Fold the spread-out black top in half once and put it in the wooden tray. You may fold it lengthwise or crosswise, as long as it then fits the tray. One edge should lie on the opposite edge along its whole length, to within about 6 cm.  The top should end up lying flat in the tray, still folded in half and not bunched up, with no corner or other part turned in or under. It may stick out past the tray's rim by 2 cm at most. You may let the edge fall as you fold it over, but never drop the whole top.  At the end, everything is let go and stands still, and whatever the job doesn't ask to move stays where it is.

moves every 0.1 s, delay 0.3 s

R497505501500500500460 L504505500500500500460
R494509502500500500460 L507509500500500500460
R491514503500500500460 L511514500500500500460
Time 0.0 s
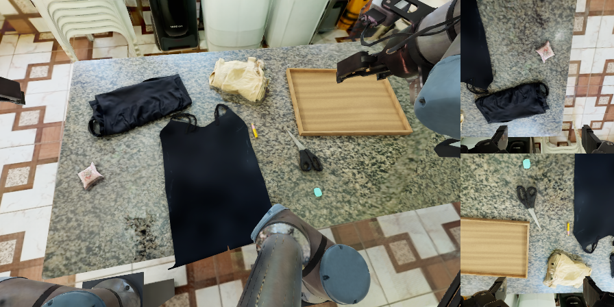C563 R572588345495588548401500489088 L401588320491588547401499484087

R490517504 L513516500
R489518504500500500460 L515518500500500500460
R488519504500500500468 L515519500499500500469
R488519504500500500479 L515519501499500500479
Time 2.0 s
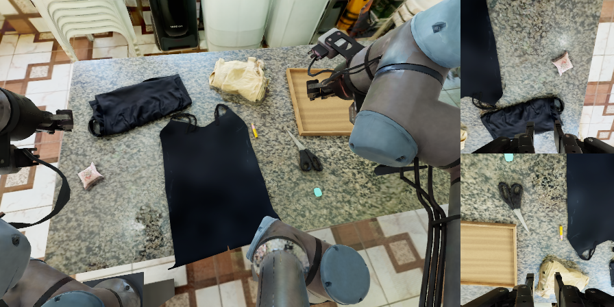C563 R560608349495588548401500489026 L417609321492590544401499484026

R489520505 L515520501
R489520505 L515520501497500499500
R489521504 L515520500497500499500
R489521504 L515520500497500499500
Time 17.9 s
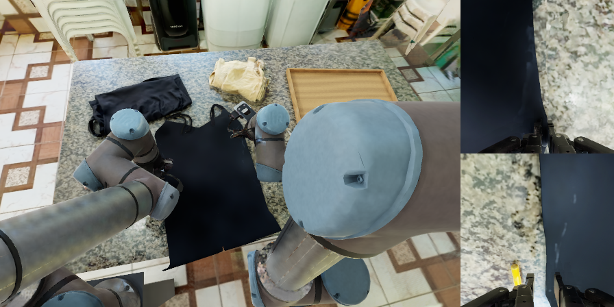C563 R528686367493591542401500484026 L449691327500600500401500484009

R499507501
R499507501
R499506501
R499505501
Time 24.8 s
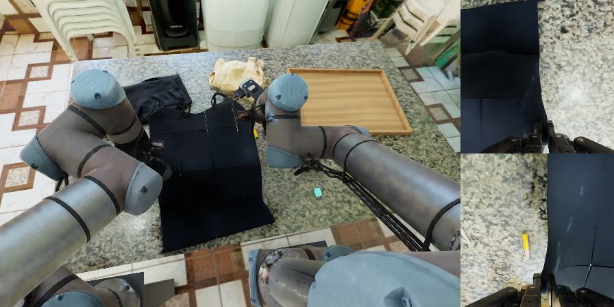C563 R529658366492590544401500483011 L448658325503600503401503485009

R503479500502500500490 L499482500501500499492
R503478500 L500482500
R503476500 L500480500501500498492
R503474500502500500490 L500478500
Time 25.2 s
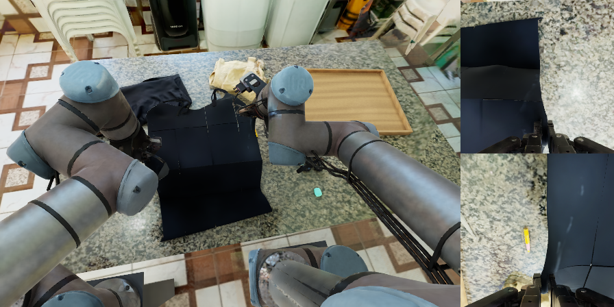C563 R529652366492589544401500483011 L448652325504600505401505485009

R503473500 L500477500502500498492
R503473500502501500490 L500477500502500498492
R503473500 L500477501502500498492
R503473500502501500490 L500476501502500498492
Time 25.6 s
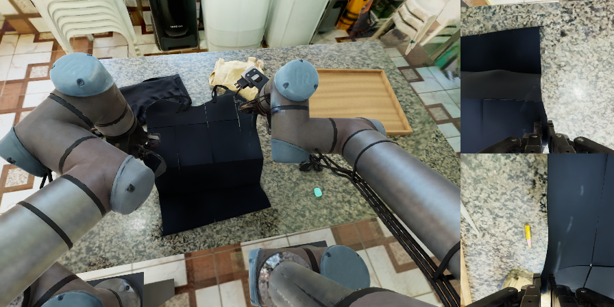C563 R529647366492589545401500483011 L449648325505600505401506485009

R503473501 L500476501502500498492
R504473501503501500490 L500476501503500498492
R504473501 L501477502503500497492
R504473501503501500490 L501477502503500497492
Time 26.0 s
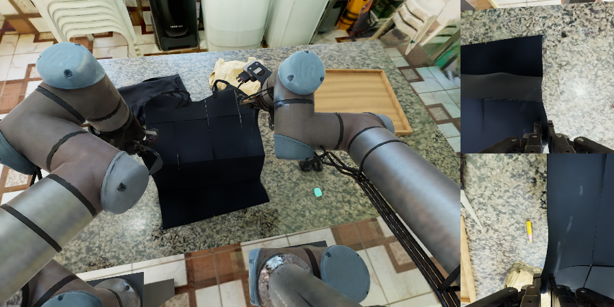C563 R530641366492588547401500483011 L449642325507600507401508486009

R504472501 L501477502503500497492
R504472501503500500490 L501477502502501497492
R504472501 L501477502502501497492
R504473501 L501477502502501497492
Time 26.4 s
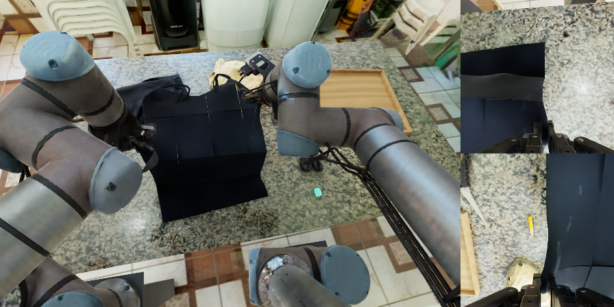C563 R530635367492587548401500484011 L450637325509599509402511486009

R505473502503501500490 L502477503503501497492
R506473502503501500490 L503477504503501497492
R507473503503501501490 L504477505503501497492
R508474503503501501490 L504478506503501496492
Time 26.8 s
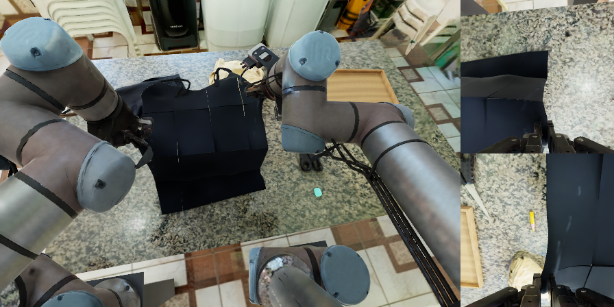C563 R531629367492586550401500484011 L450631326512599511402513487009

R508474504503501501490 L504478506503501496492
R508474504503501500490 L505478506503501496492
R508474504503501500490 L505478506503501496492
R508474504503501500490 L505478506504501496492
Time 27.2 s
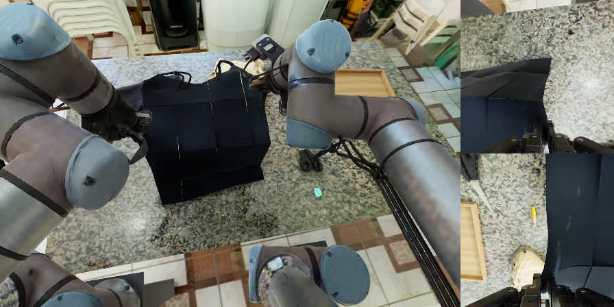C563 R532623368492585552401500484011 L451626327515598513402517488009

R510475505503501500490 L506479508504501496492
R511476507503501500490 L508481510504501496492
R513477508503501500490 L509482512504501496492
R513478509503501500490 L510483513504501495492
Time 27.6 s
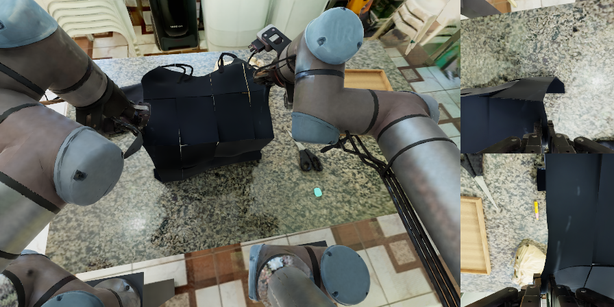C563 R534618369492584553401500485011 L452621328518597516403520490009

R514479509503501500490 L511484513503501495492
R514479509503501501490 L511484514503501495492
R514479509503501501490 L511483514503502495492
R514479509503501501490 L511484514504502496492
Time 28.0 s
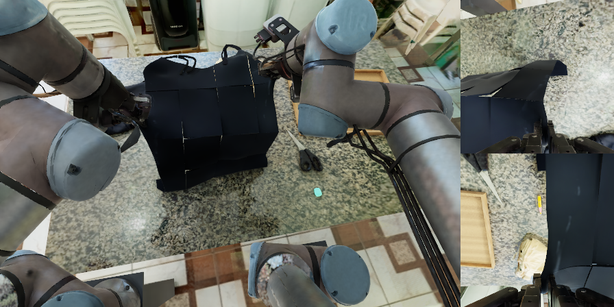C563 R536613371492583555401500486011 L455616331522596519403524491009

R515481510503501500490 L512485515504502496492
R516483511503501500490 L513487516504502496492
R517485512503501500490 L514489517503502496492
R518487513503501500490 L515490517503502496492
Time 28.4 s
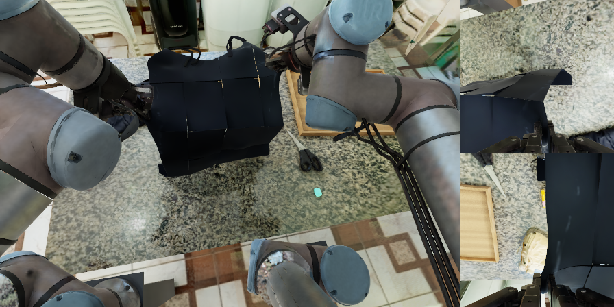C563 R540608373492582557401499486011 L458613334526594521404528493009

R518488514503501500490 L516491518503502496492
R518488514503501500490 L516491518503501496492
R518487515503501500490 L516491518504501496492
R518487514503501500490 L516491518504501496492
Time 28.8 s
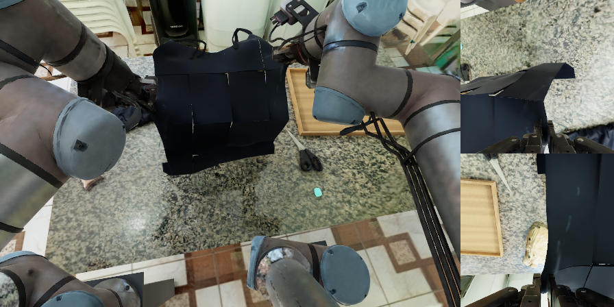C563 R544605376492580559401499487011 L461610338530593523405531496009

R518489514503501501490 L516492518503502496492
R518490515503501501490 L516493518503502496492
R518491515503501501490 L517494518503502496492
R519492515503501500490 L517495519503502497492
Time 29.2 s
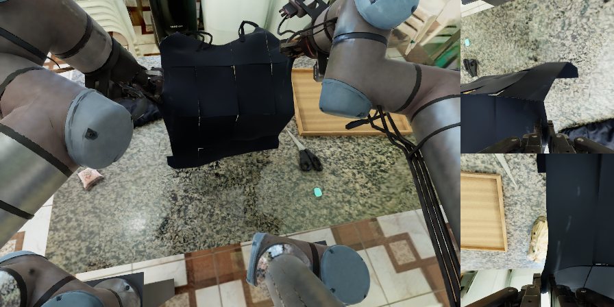C563 R548602380492579561401500488011 L465608342533591525406535498009

R519492515 L517495519503502497492
R519492515503501500490 L517495519503502497492
R519492515 L517495519503502497492
R519492515 L517495519503502497492
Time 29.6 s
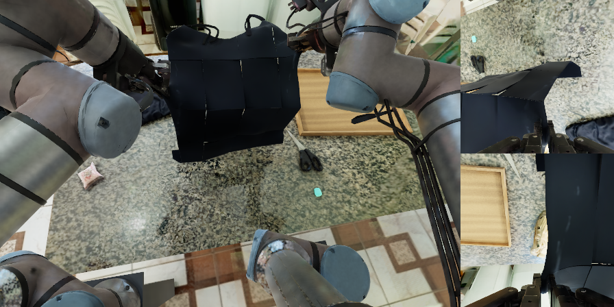C563 R552601383492578563401499489011 L469606346536589527407538500009

R519493515503501500490 L517496518502502497492
R519493515 L518497518502502497492
R519494515 L518497518502502497492
R519494515503501500490 L518497518502501497492
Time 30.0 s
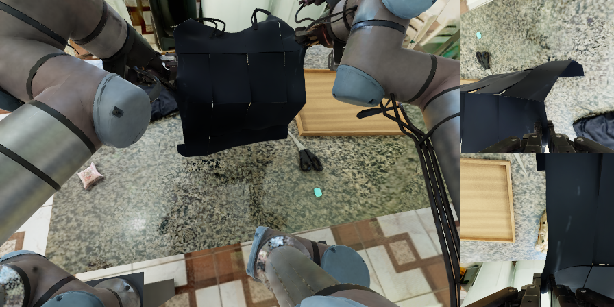C563 R556599387492576564401499489011 L473605351539588528408540503009

R519494515 L518497519503501497492
R519494515 L518497519503501497492
R519494515502501500490 L518498519503502497492
R519494515 L518498519502502497492
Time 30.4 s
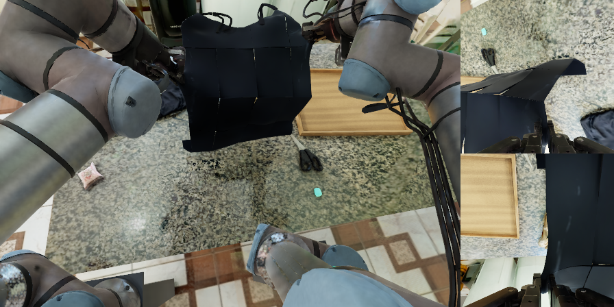C563 R561598391493575565401499490011 L477605355542586529409542505009

R519495515502501500490 L518498518502502497492
R519495515503501500490 L518498518502502497492
R519495515 L519498518502502497492
R519495515 L519498518502502497492
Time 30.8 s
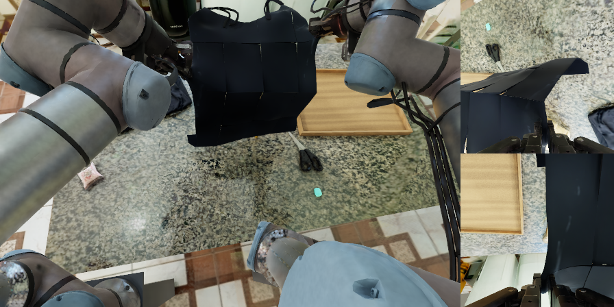C563 R565597394493574567400499490011 L481604359544585530411544507009

R519496514502501500490 L519498518502502497492
R519496514502501500490 L519499518503501497492
R519496514 L519499518503501498492
R519496515503501501490 L519499518503501498492
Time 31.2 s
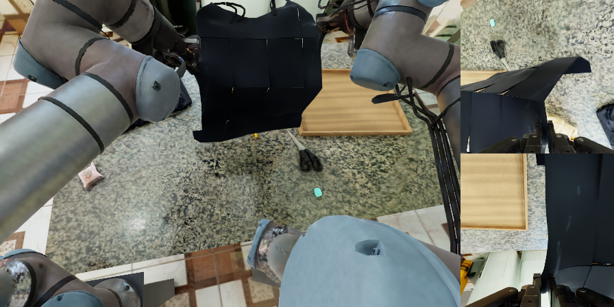C563 R570596398493573568400499491011 L485604364546583531412546509009

R515496511 L514499514
R515496511 L514499514502501498492
R515496511 L515499514
R517496512 L516499515502502498492
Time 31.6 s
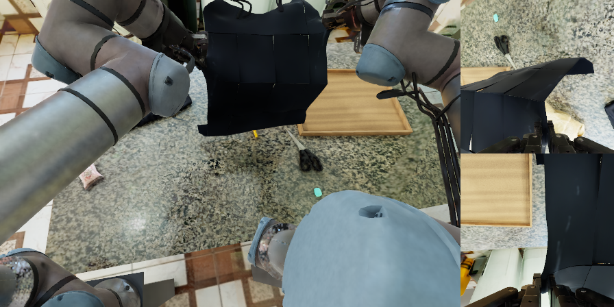C563 R574596401494572569400499492011 L490604368548581532413548511009

R518496513502500500490 L518499516502502498492
R519497514 L519499517502502497492
R519497514502501500490 L519499517502502497492
R519497514 L519499517502502497492
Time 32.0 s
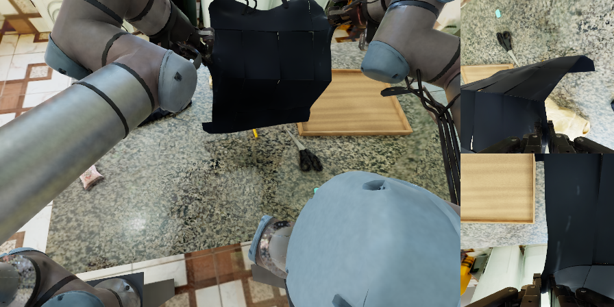C563 R578595404493571570400498492011 L493604371550580533414549512009

R519496514502501500490 L519499517502502498492
R520496514 L520499517502502498492
R520496514503501500490 L520499517502501498492
R520497514 L520499517502501498492
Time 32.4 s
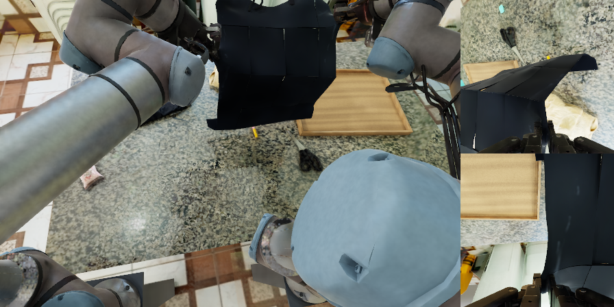C563 R582595408494570571400498493011 L497603375552579533415550514009

R520497514 L520499516502501498492
R520497514 L520500516502501498492
R520497514502500500490 L520500516502502498492
R520496513 L520500516502502498492
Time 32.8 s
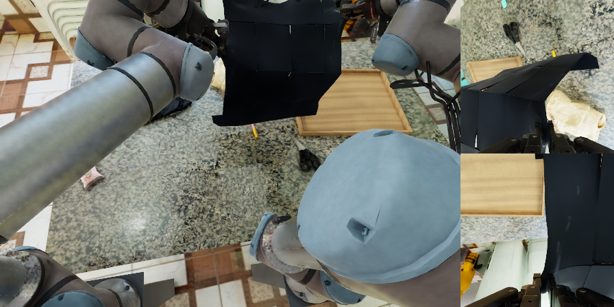C563 R587594411494569572400498493011 L502603379554577534416552516009

R520496513503500500490 L520500516502502497492
R520496513 L521500516502502498492
R521497513 L521499516502501498492
R521497513 L521499516502501498492
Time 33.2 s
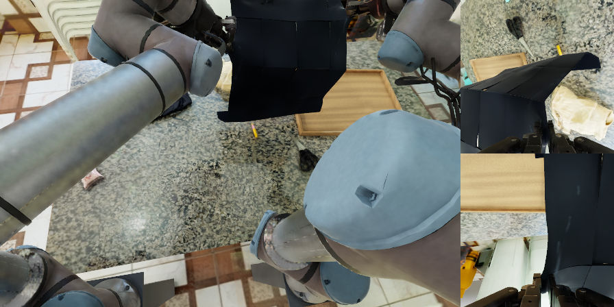C563 R592594415494568573400498494011 L506603383555576534417553518009

R521497513502501500490 L521499516502501498492
R521497513 L521500516502501498492
R521497513 L521500515502501498492
R521497513502501500490 L521500515502502498492
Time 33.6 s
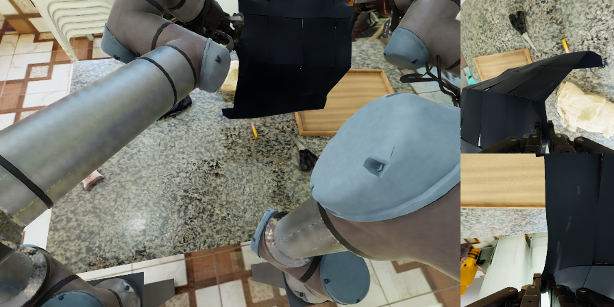C563 R597594418494567574400498494010 L511603387557574535418554520009

R520497513 L521500515502502498492
R516497509 L517500511
R516497509502500500490 L517500511
R516497509 L517500511502501498492
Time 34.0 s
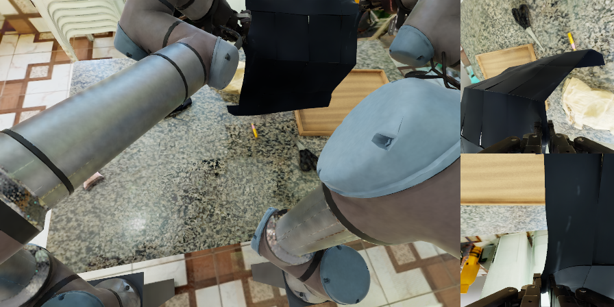C563 R602594421495566575400498494010 L516603390559573535419555521009

R518497510502500500490 L519500512
R519497511 L520500513
R520497512502500500490 L521500514502501498492
R521497512 L522500514
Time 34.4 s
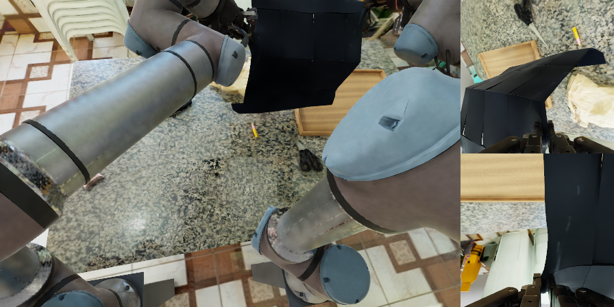C563 R606593423495565576400498495010 L520603393560572535420555523009

R521497512502500500490 L522500514502501498492
R521497512 L522500514502501498492
R516497509 L517500511
R516497509502500500490 L517499510
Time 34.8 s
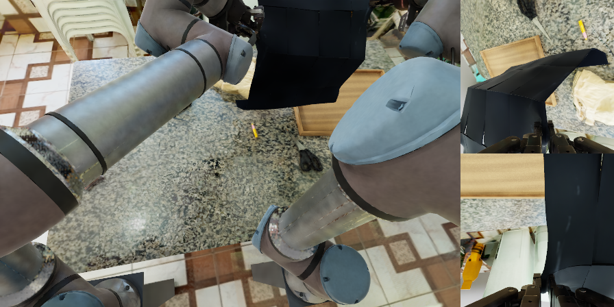C563 R611593426495564577400498495010 L524603396561571536421556524009

R517497509 L518499510502501499492
R518497510502500500490 L520500511
R520497510 L521500512502501499492
R521497511502501500490 L522500513
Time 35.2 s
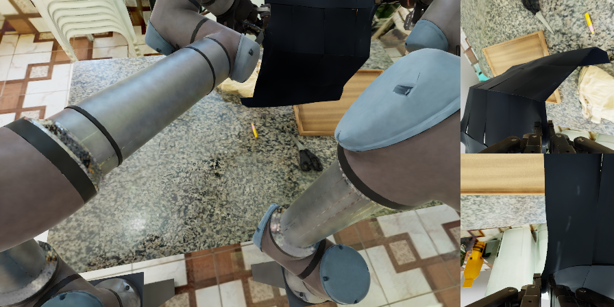C563 R615593429495563578400498495010 L529604399562569537422557525009

R521497511 L522500513502501498492
R521497511503501500490 L522500513
R521497511 L522500513502501498492
R516497508 L517500510
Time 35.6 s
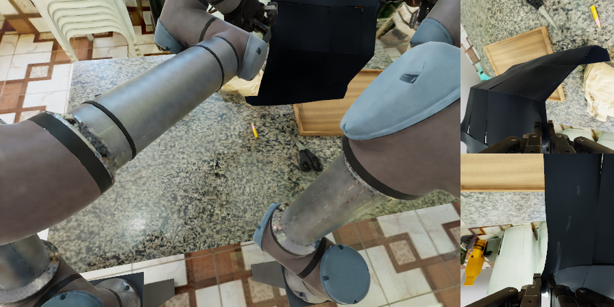C563 R620592431495562578400498495010 L534603402563568537422557527009

R517497508 L518500510
R517497509 L518500510501501499492
R519497509502500500490 L520500511502501499492
R520497510 L521501512
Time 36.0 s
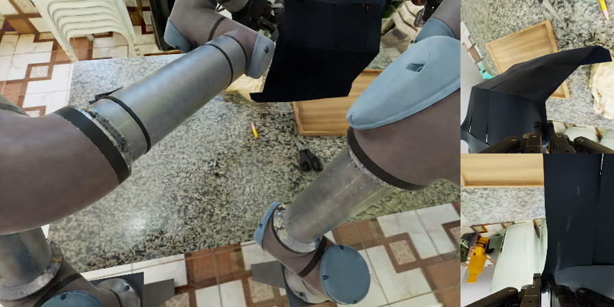C563 R625592434495560580400498496010 L538604405564567538423558528009

R521498510 L522501512
R521497511502500500490 L523501512502501499492
R521497511 L523501512
R521497511502500500490 L523501512502501498492
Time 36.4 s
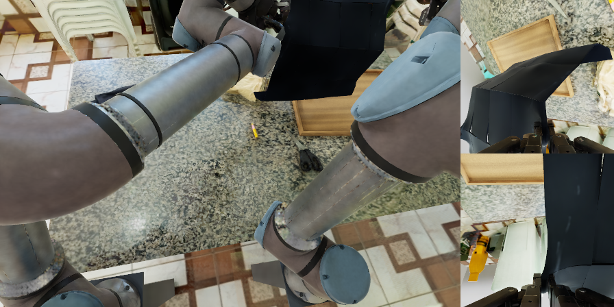C563 R629592436495560580400498496010 L543604407565566538424558529009

R522497511 L523501512
R522498511502500500490 L523501512
R522498511 L523501513502501499492
R521498511502500500490 L523501513
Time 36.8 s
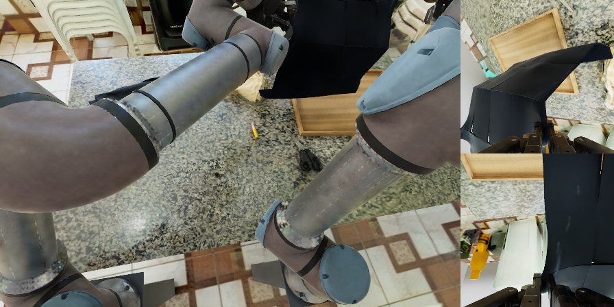C563 R634592439495558581400498496010 L548604410566565538425558531009

R521498511 L523501513502501499492
R521498511502500500490 L523501512
R521498511 L523501512502501499492
R521498511502500500490 L523501512
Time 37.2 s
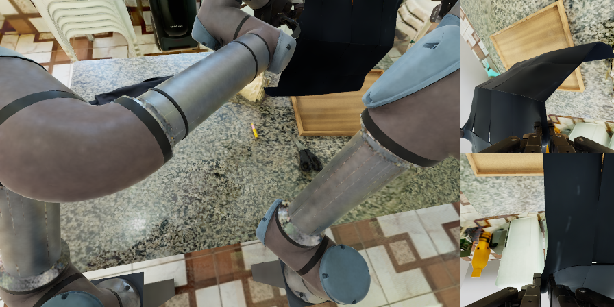C563 R640591442496557582400498496010 L553604413567564539425558532009

R516498508 L517501509
R516498509502500500490 L517501510502500499492
R516498509 L517502510
R518498510502500500490 L519502511502500499492
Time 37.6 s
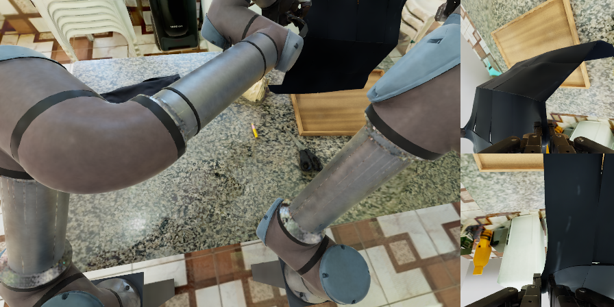C563 R645591444496556583400499496010 L558604416567563539426559533009

R519498511 L521502512
R520498512503500500490 L522501513503500499492
R521498512 L522501513
R521498512 L522502513
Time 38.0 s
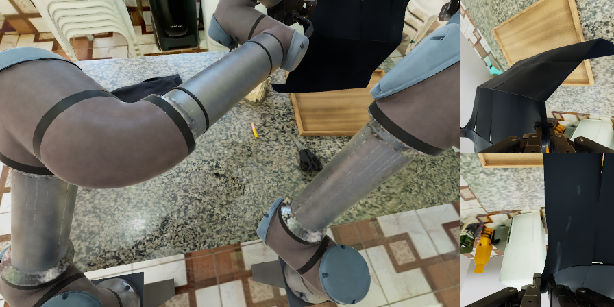C563 R649591447496555583400498496010 L562604419568562540426558534009

R521498512502500500490 L522502514502501500492
R521498512502500500490 L522503514502501500492
R520499512 L522503514
R520499512502500500490 L521504514503501500492
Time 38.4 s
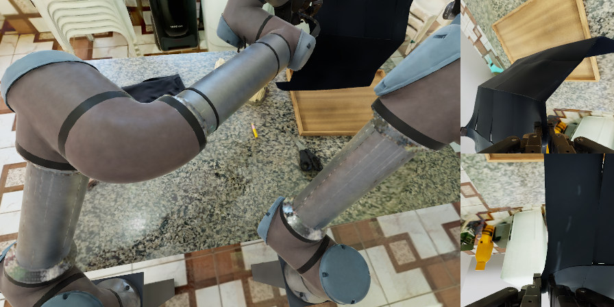C563 R654591450496553585400499496010 L567604422568560541427558535009

R520500513503500500490 L521504514
R520500513 L521504514
R520500513 L521504514502500499492
R520500513503500500490 L521504514502500499492
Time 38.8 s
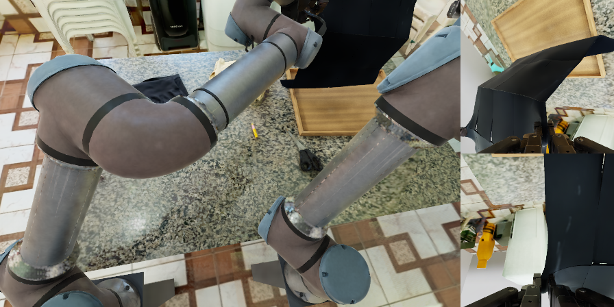C563 R659591453496552585400499496010 L572605425568560542427558537009

R520500513 L521504514
R519502513 L521506514502500500492
R519503513502500500490 L520508514502500500492
R518505512502500501490 L520509514503500500492
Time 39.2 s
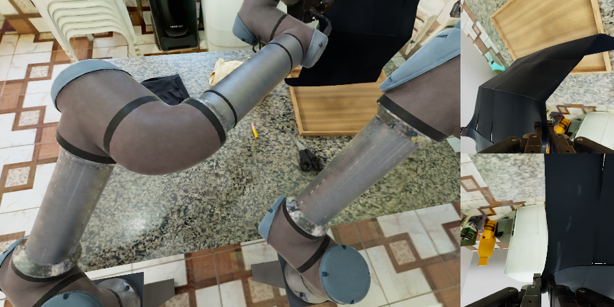C563 R664592456496550586400499496010 L577606429569559543427557538009

R518506512502500501490 L519510514
R517507512503500501490 L519511514
R517507512 L519511514502501500492
R517507513 L519512514502501500492
